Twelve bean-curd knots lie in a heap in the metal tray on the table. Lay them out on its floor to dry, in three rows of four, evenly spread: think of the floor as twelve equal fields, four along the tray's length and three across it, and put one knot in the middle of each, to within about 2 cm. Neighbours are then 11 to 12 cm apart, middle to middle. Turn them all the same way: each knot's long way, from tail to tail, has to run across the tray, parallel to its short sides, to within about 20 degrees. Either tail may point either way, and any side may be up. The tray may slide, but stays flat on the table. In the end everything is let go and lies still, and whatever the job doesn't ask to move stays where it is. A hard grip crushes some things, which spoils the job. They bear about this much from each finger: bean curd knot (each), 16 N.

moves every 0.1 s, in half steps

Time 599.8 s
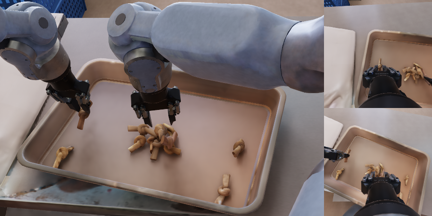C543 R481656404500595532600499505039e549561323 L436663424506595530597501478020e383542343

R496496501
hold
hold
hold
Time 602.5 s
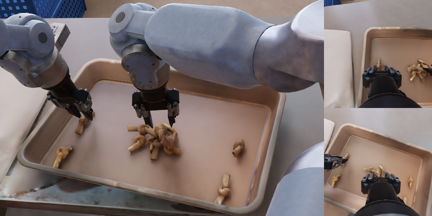C543 R481663409501596526600499498039e542565327 L435669426510595529594500467030e383547344

R498510502
R498510502
R500512502
R500508502
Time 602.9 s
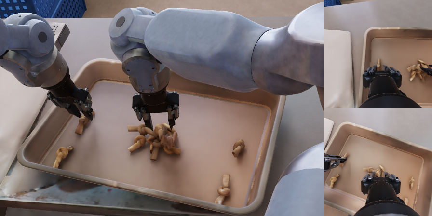C543 R481665409501596526600499498039e541566327 L435669426510595529594500467030e383547344

R500504502502500500495
R500500502502500500495
R500500500500500500494
R502500500500500500494
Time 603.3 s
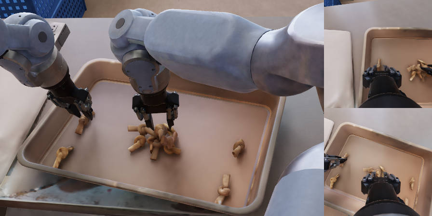C543 R481666410501596527600499498033e541566327 L435669426510595529594500467030e383547344

R502500500500500500494
R500500500500500500494
R500500500500500500494
R500500500500500500494
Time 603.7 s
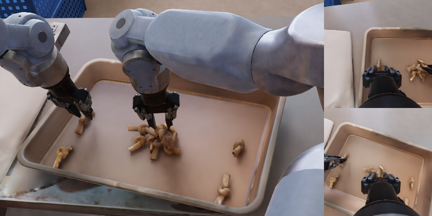C543 R481666410501596527600499498026e541566327 L435669426510595529594500467030e383547344

R500500500500500500494
R500500500500500500494
R500500500500500500494
R500500500500500500494
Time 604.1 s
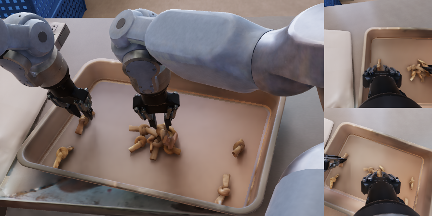C543 R481666410501596527600499498021e541566327 L435669426510595529594500467030e383547344

R498500500500500500495
R500500500500500500495
R500500500500500500507
hold
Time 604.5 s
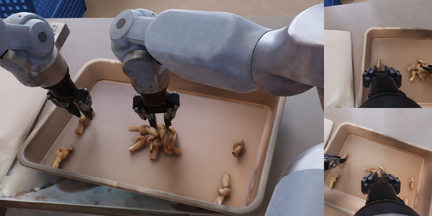C543 R481666410501596527600499498021e541566327 L435669426510595529594500467030e383546344

hold
hold
R500480500 L500478500
R500460500 L500456500
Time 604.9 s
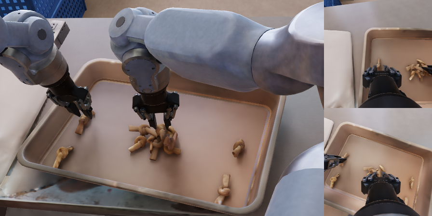C543 R481664409501597526600499498021e542565327 L435666426510595529594500467030e383545344

R525438511502508500500 L506444501502518498500
R551428520502516500500 L509446496502538498500
R588450531502524500500 L520458490502552498500
R607478538502530500500e533524481 L532470486502562498500e517468493
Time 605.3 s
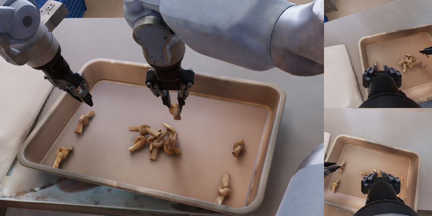C543 R490653412504596527599499488021e545560325 L439657426518595527583500444030e380540342

R620496537500532500500e531540484 L539486480500564498500e536474499
R611502535498530502500 L536492485502562502500
R615500536500530500500 L538498486502562500500
R619500535500532500500 L542502486502564498500
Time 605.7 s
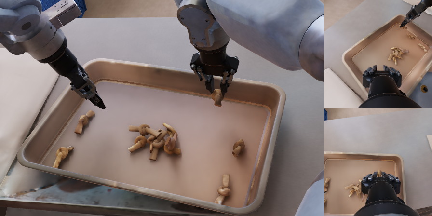C543 R516653421510596525594499465021e550566322 L450654421532594513542499409030e388537342

R608522531500530500500e502538498 L540504486502564500500
R598540529500530500500e492550502 L542506486502562500500
R555552511498522500500 L544504485502562500500
R521546504500514500500 L542506486502564500500e536560515
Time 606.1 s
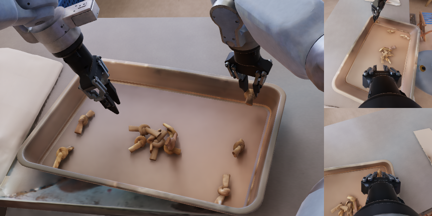C543 R532660425515596523586499449021e549572323 L459654416534594497494499400030e398543345

R498524502 L539504490502554500500e529562515
R502510500 L543502491499542494500
Re498512500 L525502495500522498500
Re498512500 L505504503
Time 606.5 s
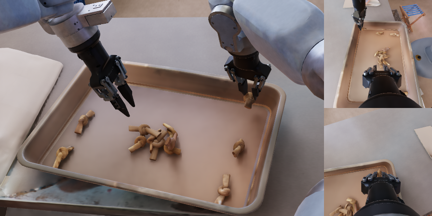C543 R532662425515596523585499448021e548574323 L465655414534593489470499405030e403552347

L496502503
hold
hold
hold
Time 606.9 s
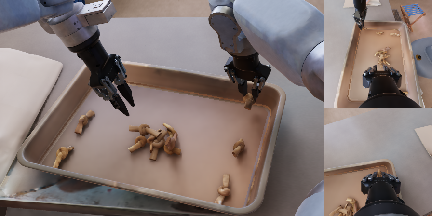C543 R532663425515596523585499447021e548575323 L465655415534593489470500405030e403552347

hold
hold
hold
hold
R498518502500494500500 L515516493503512504500
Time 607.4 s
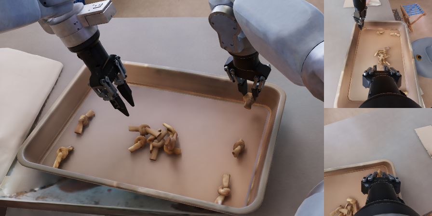C543 R532663426514596523586500448021e548575323 L465655415533594489469500405030e404553347

R495536507500488500500 L529532484503524505500
R495538505498492500500 L536544478501524506500
R496528503 L526548489501518506500
R499512504 L515526495500508502500
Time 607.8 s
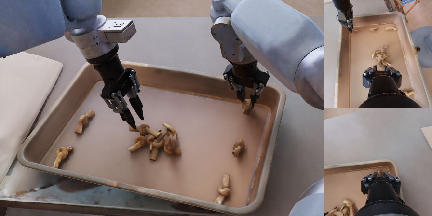C543 R531669427513596523588499452021e546578324 L469664412526596486454499411030e410561347

R500506500 L520504496499500494500
L504494501
L500496502
hold
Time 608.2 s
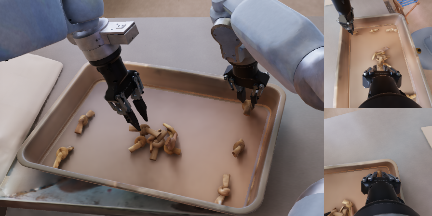C543 R531669427513596523588499452021e546578324 L471664412527595486455500411030e410562347

hold
hold
hold
R500500500500500500518 L502504498
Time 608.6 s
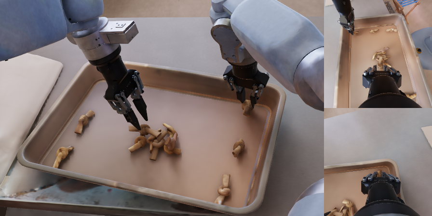C543 R531669427513596523588499452023e546578324 L471664412527595486455500411030e410562347

R500500500500500500518 L502508498
R500500500500500500513 L502510498
L502512500
L502512502
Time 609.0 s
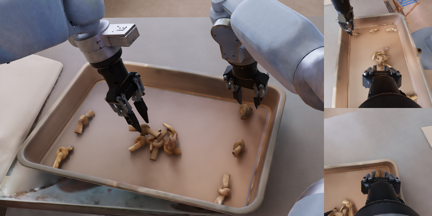C543 R531669427513596523588499452037e546578324 L471666412527595486454500411030e410564347

L502510500
L504510499
L502510500e494518501
L502508500
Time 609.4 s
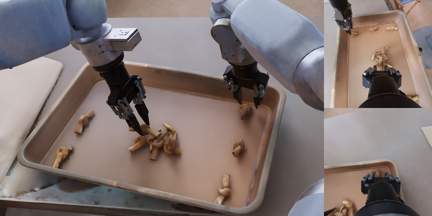C543 R531669427513596523588499452037e546578324 L472668411527595486454500411030e410566347

L502500500498498498495
L498500502500498500495
L500500502500498500494
L500500500500500500494
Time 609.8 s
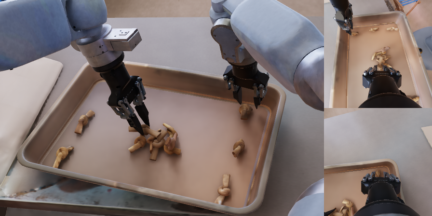C543 R531669427513596523588499452037e546578324 L472668411527595486455500411025e410567347

L498500502500500500494
L500500500500500500494
L500500500500500500495
L500500500500500500495
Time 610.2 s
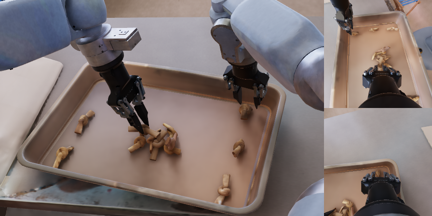C543 R531669427513596523588499452037e546578324 L471668412527595486455500411022e410567347

L500500500500500500507
hold
hold
hold
R500482500 L500482500
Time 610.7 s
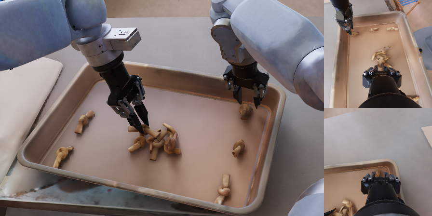C543 R531669426513596523588499452037e546577323 L471667411527595486455500411022e409566347

R500462500 L500462500
R482434493502494500500 L496438509501482496500
R464418483502490500500 L491424516503464493500
R429442461502484500500 L473440536503452493500
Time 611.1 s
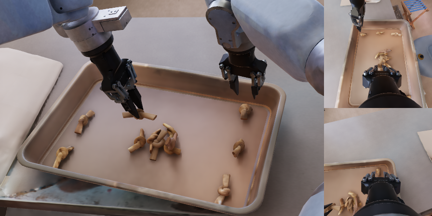C543 R527657423513596524589499455037e550573322 L470656415532594493473502404022e400557347

R406472447500482502500 L469462549502446491500e428486498
R393496434498480502500 L458488557502442491500e430510498
R397498435500480500500e512510489 L461496559502442489500
R399500432500480500500 L462502554500442490500
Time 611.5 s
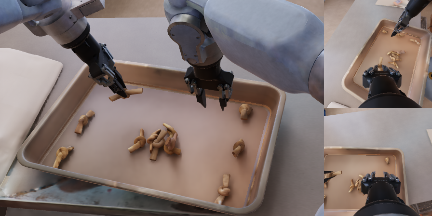C543 R508656411510596525594499467037e554573319 L461652428537592511516505401022e387557347

R397502433500480500500 L458502557500442492500
R404500438500482500500 L457500560502442491500
R408500439500482500500 L459500561502442489500
R431502452500486500500 L461506559502442489500e494498499
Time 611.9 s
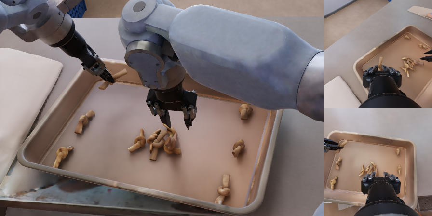C543 R489656399507596526598499478037e553573320 L452652441535589528558503418022e381561346

R453502467498490500500 L459510561502442491500e516478501
R481500485e493478507 L452530556504444497500
R493500495e497474505 L457544551504442497500
R501496504 L482556520501456494500
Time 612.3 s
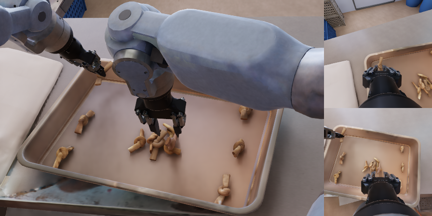C543 R485656396506596526598499481037e552571321 L444658452524587543586501449022e383562346

R498498500 L499548504501470496500
L505528495499486496500e509508502
L505510495e508494500
hold
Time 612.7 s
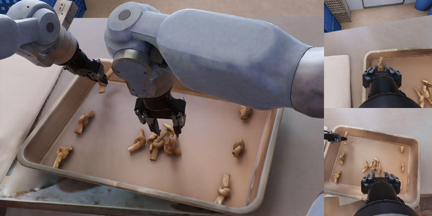C543 R485656396506596526598499481037e552571321 L444663452522587545591499458022e384565346

L500496502
hold
hold
R504510511500506500500 L503516504500494500500
R508522521500512500500 L504532507500490500500
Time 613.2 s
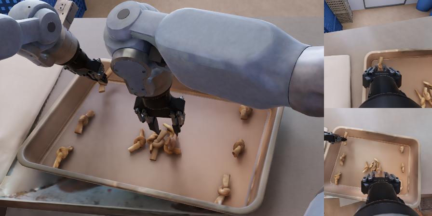C543 R485657397506596526598499479037e551571321 L444665453520587546592500460022e384566347

R510534518500512500500 L503536505500492500500
R509540515500508500500 L499526504
R505526507 L497512505e515498501
R506510501 L498504502e513492502
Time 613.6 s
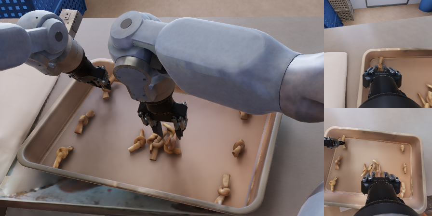C543 R486662400507596526597500474037e549574322 L445670453520587546593499462022e387569347

R504502501 L495498503
L496498503
hold
hold
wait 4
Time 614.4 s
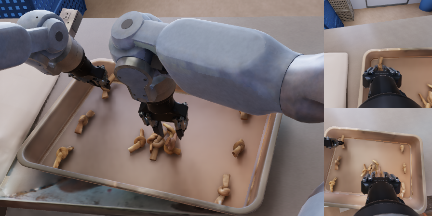C543 R487662400507596526597500474037e549574322 L444669454519587546593500462022e388568347

R500504500 L500500502500500500514
R500508500 L500500500500500500513
R500510500 L500500500500500500510
R500512500
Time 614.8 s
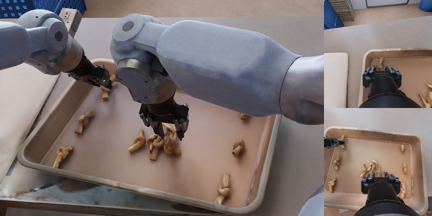C543 R487663400507596526597500474037e549575322 L444669454519586546593500462034e388568347

R498512500 Le511488502
R498512500 Le513488502
R498510500
R498510500
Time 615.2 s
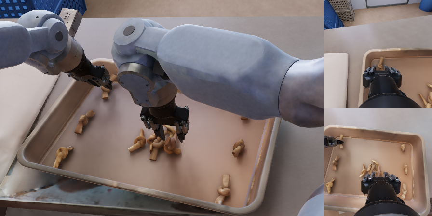C543 R487665400507596526597500474037e549576322 L444669454519586547593500462034e389567347

R498508500
R498504500500500498495
R498502498500500498495
R498500498500500500494
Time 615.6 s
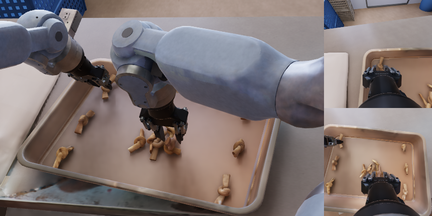C543 R487666400508596526597499474033e548576323 L444669454519586546593500462034e389566347

R500500498500500500494
R500500498500500500494
R500500498500498500494
R500500500500498500494
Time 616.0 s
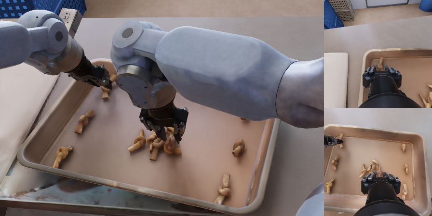C543 R487666400508596526597499474026e548576322 L444669454519586546593500462034e389566347

R500500500500500500494
R500500500500500500494
R500500500500500500494
R500500500500500500494
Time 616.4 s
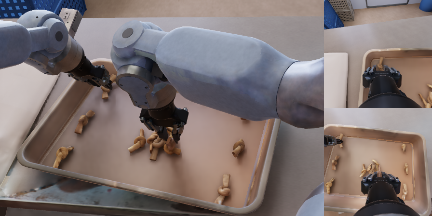C543 R487666400508596526597499474018e549576322 L444669454519586546593500462034e389566347

R500500500500500500494
R500500500500500500494
R500500500500500500495
R500500500500500500495
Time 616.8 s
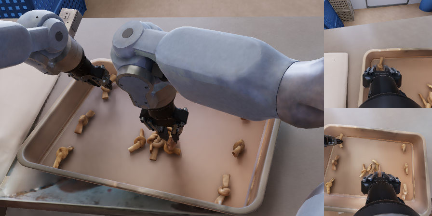C543 R487666400508596526597499474016e549576322 L444669454519586546593500462034e389566347

R500500500500500500507
hold
hold
hold
R500480500 L500480500
